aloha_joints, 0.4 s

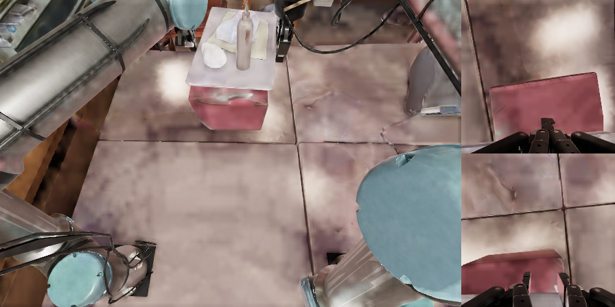R joints 101 -70 64 -84 -91 -72, 597 -114 343, 1 -1 -100, -99 11 -1, 35. L joints 59 -75 75 -102 -90 67, 631 144 340, 19 -11 -97, 97 -13 21, 0. Camera 74 2 754, 43 4 -90, 3 -100 -2
[1.024, -1.314, 1.305, -1.783, -1.566, 1.173, 0.00, 1.767, -1.223, 1.122, -1.475, -1.582, -1.257, 0.40]

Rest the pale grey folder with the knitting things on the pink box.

[1.061, -1.334, 1.397, -1.869, -1.596, 1.196, 0.00, 1.810, -1.187, 1.131, -1.509, -1.593, -1.224, 0.40]
